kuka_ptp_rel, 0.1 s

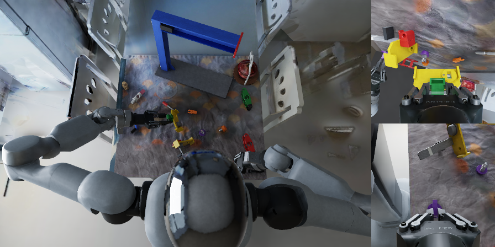R joints -100 14 17 135 11 -29 -36, 173 -157 57, 6 50 -86, 99 -12 0, 9. L joints 7 -18 77 -96 110 16 -42, 372 120 116, 14 -93 -35, 93 24 -28, 33. Camera -8 28 1217, 31 1 -95, 2 -100 -1

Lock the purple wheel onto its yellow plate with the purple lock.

R: GRIP(0.0)
L: PTP_REL {A1 0.91, A2 0.56, A3 0.20, A4 -1.54, A5 -2.86, A6 -0.44, A7 2.01}
L: GRIP(0.0)
